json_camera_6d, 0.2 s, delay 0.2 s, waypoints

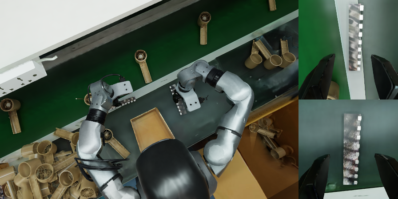R 142 -2 766, 8 43 90, -94 34 -8, 55. L -134 -1 771, 21 19 96, 32 91 -25, 45. Camera 819, 1 -24 -97
{"right": {"position": [0.142, -0.002, 0.766], "rotation": [0.337, 0.838, -0.428, -0.938, 0.338, -0.076], "gripper": 0.055}, "left": {"position": [-0.134, -0.001, 0.771], "rotation": [0.923, -0.364, -0.125, 0.325, 0.911, -0.255], "gripper": 0.045}}

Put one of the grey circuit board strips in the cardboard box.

{"right": {"position": [0.137, -0.007, 0.778], "rotation": [0.327, 0.844, -0.425, -0.943, 0.322, -0.086], "gripper": 0.054}, "left": {"position": [-0.135, -0.005, 0.766], "rotation": [0.928, -0.354, -0.117, 0.320, 0.917, -0.237], "gripper": 0.045}}
